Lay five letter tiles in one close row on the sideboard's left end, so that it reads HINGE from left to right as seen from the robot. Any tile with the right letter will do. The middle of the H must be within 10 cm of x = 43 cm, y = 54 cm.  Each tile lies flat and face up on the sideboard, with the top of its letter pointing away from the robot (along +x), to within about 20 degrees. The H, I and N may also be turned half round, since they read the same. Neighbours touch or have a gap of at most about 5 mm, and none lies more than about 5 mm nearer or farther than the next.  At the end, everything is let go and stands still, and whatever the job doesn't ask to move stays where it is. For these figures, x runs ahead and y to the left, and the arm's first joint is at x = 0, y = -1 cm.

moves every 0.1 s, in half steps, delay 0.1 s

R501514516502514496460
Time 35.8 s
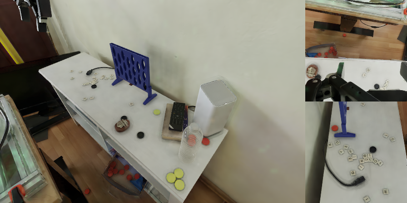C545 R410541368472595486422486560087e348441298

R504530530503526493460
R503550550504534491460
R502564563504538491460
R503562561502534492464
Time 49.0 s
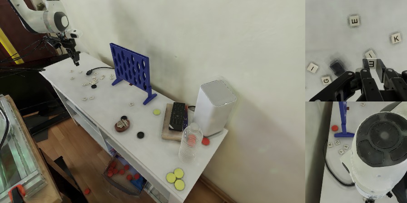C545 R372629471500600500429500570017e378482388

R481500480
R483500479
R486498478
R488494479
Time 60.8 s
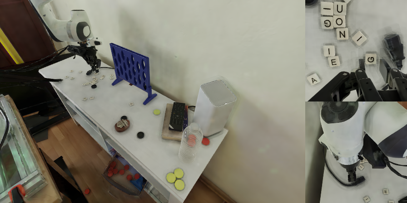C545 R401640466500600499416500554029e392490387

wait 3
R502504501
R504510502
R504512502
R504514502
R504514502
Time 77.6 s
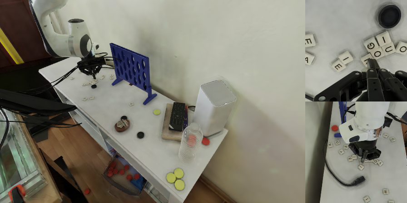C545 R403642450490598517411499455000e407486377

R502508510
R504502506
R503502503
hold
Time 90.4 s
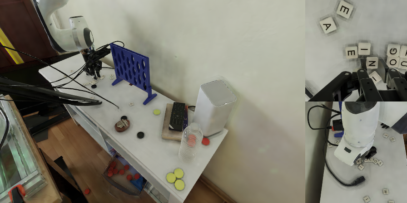C545 R406643453500600500451500413017e406490380

R499498497500498500484
R499498497500498500484
R499498497500500500484
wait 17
R499476502
R497456501500504500490
R465434508500508500490
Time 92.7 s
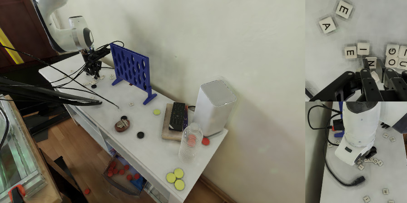C545 R406642453500600500451500413017e405488379

R432418513500512500490
R406432514497512501490
R396452512496512500490
R395470509494512499490
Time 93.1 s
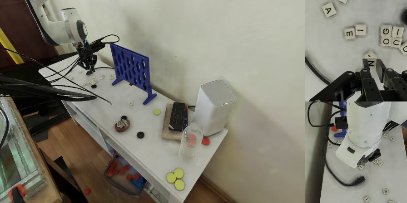C545 R395633457500600503447502415017e401482379

R425486505493510501490
R429494505493510501490
R428496509494510499490
R417496513496510500490
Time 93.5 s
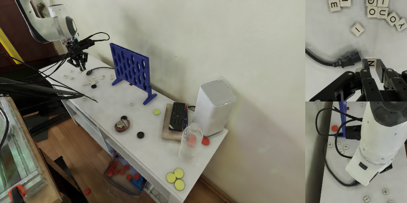C545 R383631458500600502443502418017e394480381

R429498511496508500490
R425498514494508499490
R424498516494510499490
R416498521494512499490
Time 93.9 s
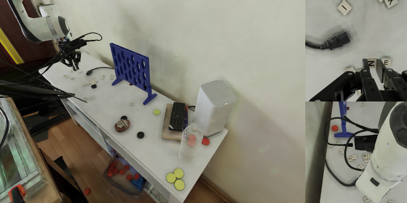C545 R371631460500600502441501419017e389480384

R434498520496510500490
R428502522496510500490
R423508524496510500490
R420510525494510499490
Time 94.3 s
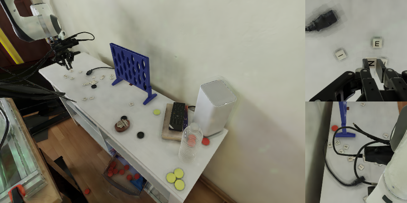C545 R360630462500600502437502422017e383480386

R416524525494512499490
R422532526494512499490
R436538524496512500490
R460548519496512500490
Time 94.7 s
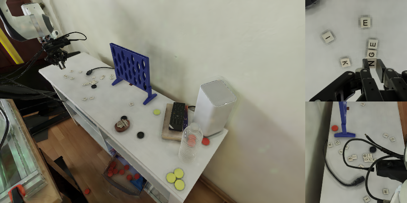C545 R348631464500600502434502425017e378482388

R479552517496512500490
R491552516496512500490
R493542515496510500490
R492538516497508501490
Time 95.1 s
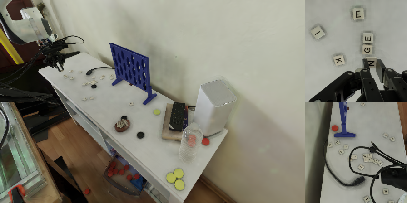C545 R346636464501600501431501428017e375486390

R492534516
R493530515
R493530515
R493530515
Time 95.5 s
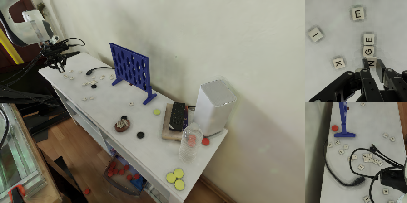C545 R346638464501600501430501429017e375488391

R492530514
R492530514
R492528514
R491526516
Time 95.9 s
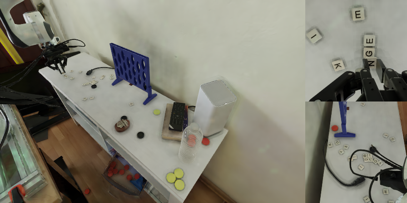C545 R346640464501600500430501429017e375489392

R491522516
R491522516
R492520514
R492520514
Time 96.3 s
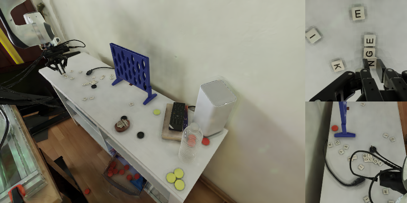C545 R346641464501600500430501429017e375490392

R493520515
R493518515
R492518512
R494514508
R496508505
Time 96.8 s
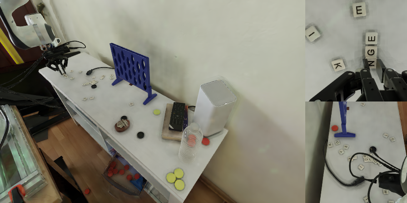C545 R345643466500600500429501429017e374492393

hold
hold
R503496497
R503496497
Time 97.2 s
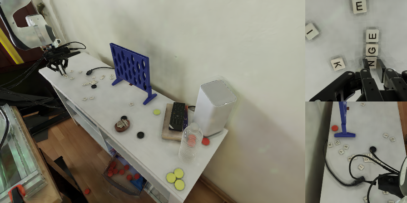C545 R345644466500600500429500430017e374493393

R502496496
R502496496
R502496496
R502496496
R502496496
R502496496
R502496496
R502496496
R502496496
R502496496
R502496496
R502496496
R502496496
R502496496
R501498498
R503498499
hold
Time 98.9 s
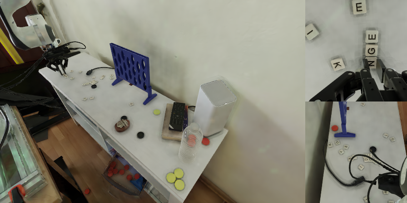C545 R345643466500600500429500429017e374493393

hold
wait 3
R498500499498500499514
R498500499498500499512
R498500499500500500512
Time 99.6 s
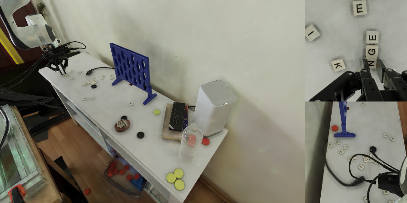C545 R346643466500600500429500430025e374493393

hold
hold
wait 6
R501480503500492500500
R504458502500484500500
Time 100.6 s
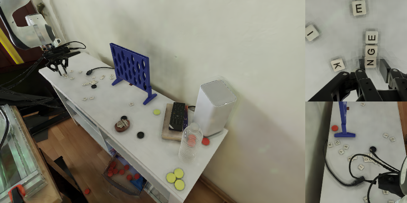C545 R345643466500600500430500429029e375492393

R535440510500470500500
R568426514498460499500
R595444517498458499500
R606466518498460499500
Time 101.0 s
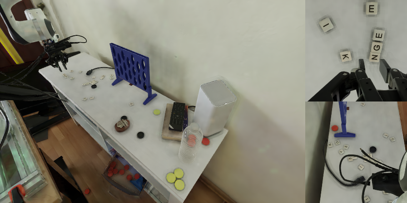C545 R351634469500600501442501418029e378488391

R599488515497464501500
R563502507497474501500
R546514510498474499500
R535522514500474500500
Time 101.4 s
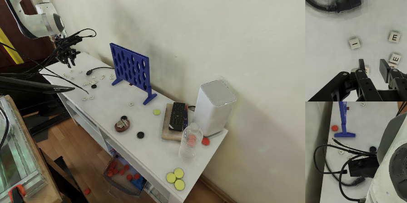C545 R364632470500600500455500411029e385486388

R534526518500474500500
R535530520500476500500
R528528520500482500500
R519532520500484500500
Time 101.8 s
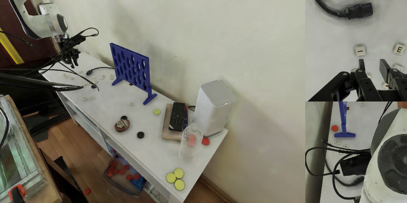C545 R368633470500600499466499406029e387488388

R511534518500484500500
R508536517500482500500
R506538516500482500500
R508538517502482501500
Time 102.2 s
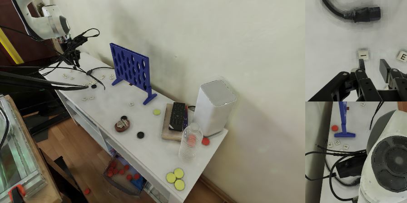C545 R369635471500600499473499404029e388490389

R508534517502484501500
R508528517502488501500
R506524516502494501500
R506520516
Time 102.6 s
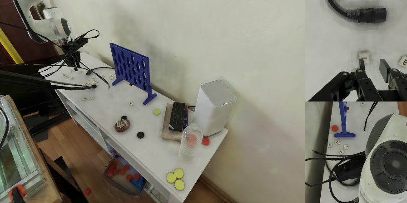C545 R370638471501600499479499402029e389492389

R504518515
R504516515
R504516515
R503516512
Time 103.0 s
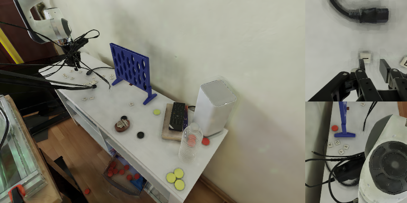C545 R370638472501600499480499402029e389493389

R503512508
R502508505
hold
hold
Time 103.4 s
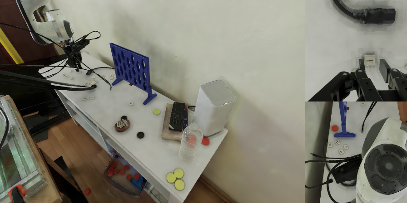C545 R371640473500600500480500402029e390495390

R498496499
R499496497
R500496496
R502496496
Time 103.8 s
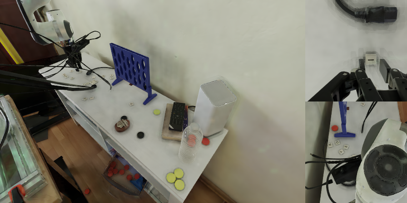C545 R370640473500600500480500402029e390495390

R502496496
R502496496
R502496496
R502496496
R502496496
R502496496
R502496496
R502496496
R502498496
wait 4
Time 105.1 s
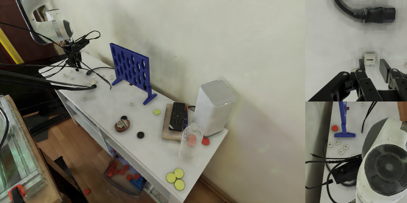C545 R370640473500600500480500402029e390495390

hold
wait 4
R498506504
R500512504
R500512504
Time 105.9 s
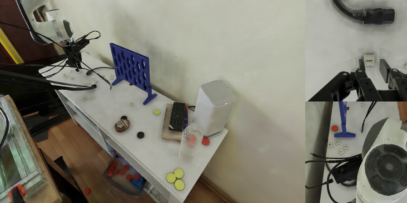C545 R371640472501600499480499402029e390495390

R500514504
R497518505
R497518507
R497520507
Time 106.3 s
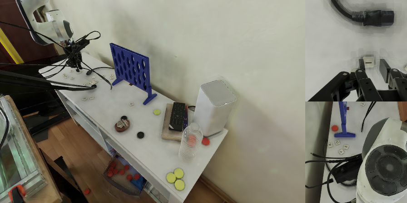C545 R371641472501600499480499402029e389495390

R494520508
R494522508
R493522510
R493520510
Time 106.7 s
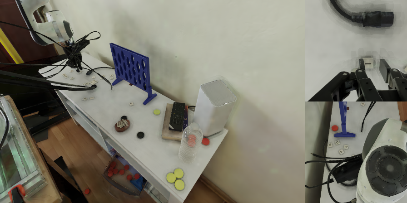C545 R371641471502600499481499402029e389495390

R493520510
R494518513
R494518513
R494516513
R494514513
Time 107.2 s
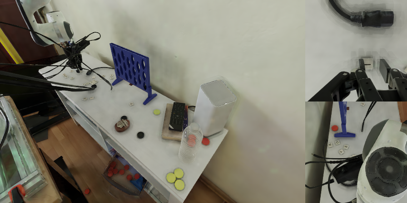C545 R371642472501600499480499402029e389496391

R496508509
R497504507
R498498504
R499496502
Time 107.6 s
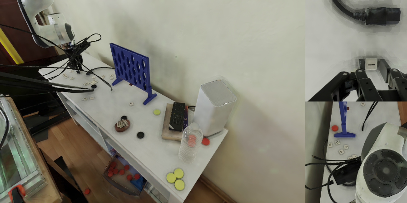C545 R371644473500600500480500402029e389498391

R500496500
R499496497
R499496497
R499496497
R500496496
R502498496
R502498496
R502498496
R502498496
R502498496
R502498496
R502498496
R502498496
R502498496
R502498496
R500498496
R499496497
R499496497
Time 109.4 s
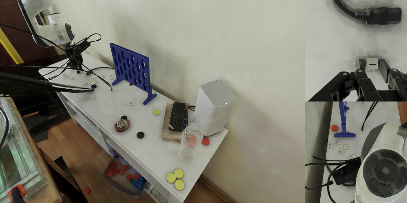C545 R371644473500600500480500402029e390498391

R500496500
hold
R500498500500500500471
R501500498500500500471
R501500498500500500475
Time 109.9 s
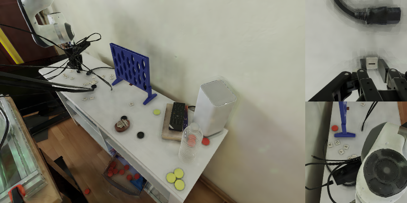C545 R371643473500600500480500402016e390497391

R500500500500500500484
R500500500500500500484
R500500500500500500484
hold
R499482502500504500490
R497464501500508500490
R479442497500522500490
R459426492498532499490
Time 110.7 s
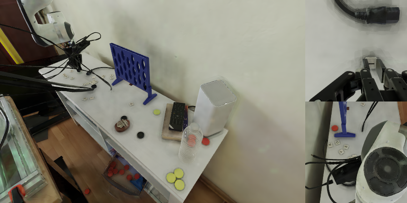C545 R370640474500600501477501403017e389495390

R432436484497536501490
R415450479496536500490
R414470476496532500490
R410488476495534497490
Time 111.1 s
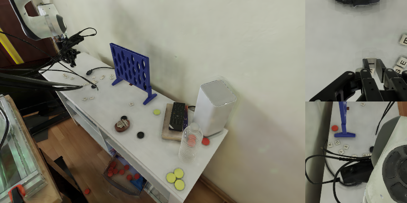C545 R359632473499600502462501408017e385489389

R411500479495538497490
R434504485496532498490
R446514488496534498490
R457520493497534497490
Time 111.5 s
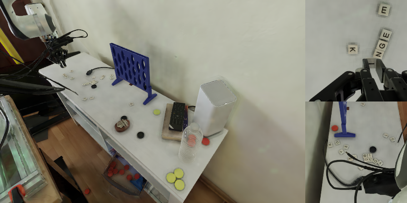C545 R346632470499600500448500414017e379488390

R469522497499530497490
R478530501499532497490
R485538504500534500490
R492540507500532500490
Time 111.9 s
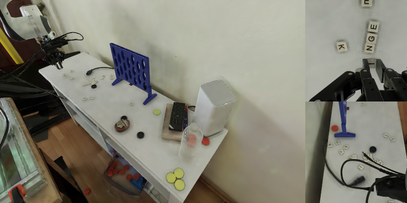C545 R343634468501600499436500423017e375488391

R494542513501522503490
R492540516501514503490
R493534519501508503490
R493532521504506502490
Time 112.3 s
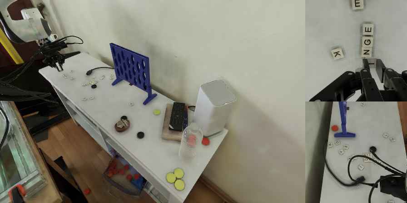C545 R343637467501600498431499428017e374489392

R493532521
R491532520
R491530520
R491528520
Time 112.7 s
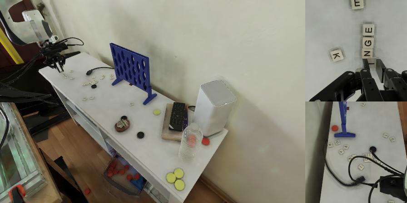C545 R343639467500600499430499428017e373491393

R493526521
R494526522
R494524522
R494524522
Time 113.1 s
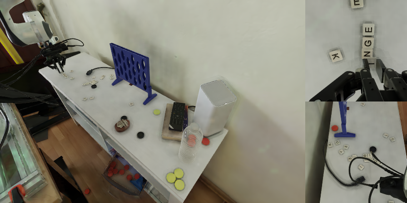C545 R343640467500600499430499428017e373491393

R493522521
R493520519
R493520519
R493520519
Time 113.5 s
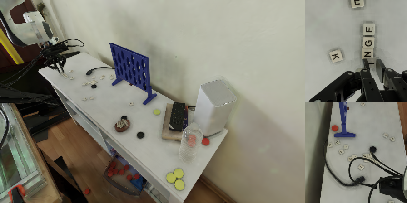C545 R343641467500600499430500428017e373492393

R492518516
R495514511
R497508507
hold
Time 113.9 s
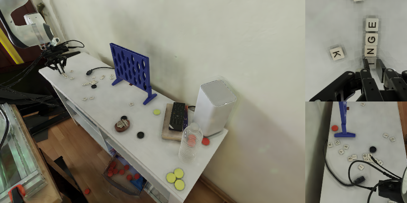C545 R342643469500600500429500429017e372494394

hold
R501496498
R502498496
R500498496
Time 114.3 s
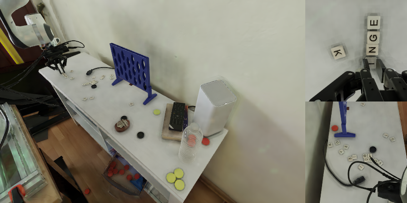C545 R342643469500600500429500429017e371495394

R500498496
R500498496
R500498496
R500498496
R500498496
R500498496
R502498496
R502496496
R502496496
R502496496
R501496498
R501496498
R501496498
R501496498
R501496498
R500496500
R500496500
R501498498
hold
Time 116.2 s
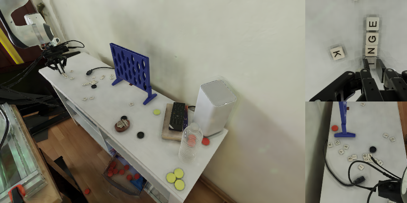C545 R342643469500600500429500429017e371494394

R501502498
hold
hold
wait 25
R499502502500500500514
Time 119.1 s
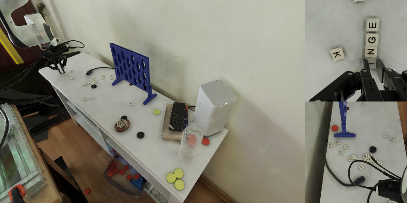C545 R342643469500600500429500429017e372494394

R499502502500500500512
R499502502500500500512
hold
hold
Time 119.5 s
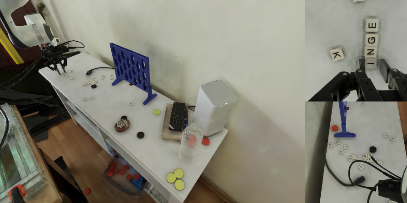C545 R342643469500600500429500429029e372494394

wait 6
R503482499498508499500
R503462499498516499500
R522440486498530499500
R541422473498542499500
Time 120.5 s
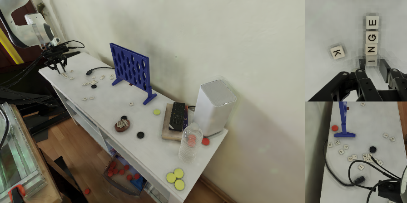C545 R342642471499600501426499433029e372493393

R566424451497548497500
R582434432497548497500
R579450428497542497500
R582464423497542497500
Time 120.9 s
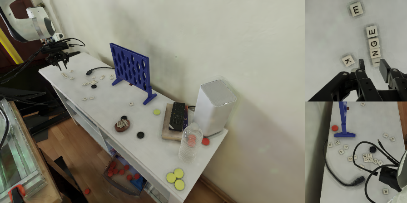C545 R351634467498600501414499450029e376486390

R583474424497542497500
R576478429499538497500
R578478430499540497500
R581478429499542497500
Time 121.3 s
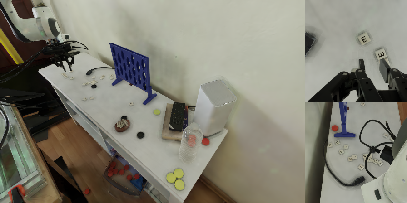C545 R362634460498600500406498466029e380481387

R575476433499540497500
R577476432500540496500
R578476430500542496500
R572476434499538497500
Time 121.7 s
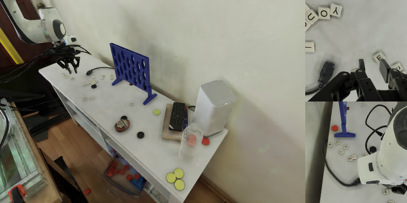C545 R373634453499600500401499483029e383478384

R575476433499540497500
R577476432499542497500
R571476436499540497500
R574476435499540497500
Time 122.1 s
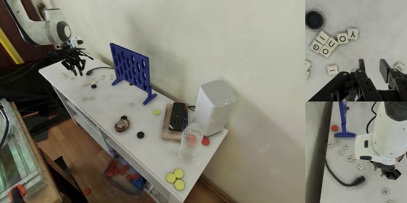C545 R385634446499600500400499501029e387475381

R575476433499542497500
R569478437499538497500
R571478436499540497500
R574478435501542498500
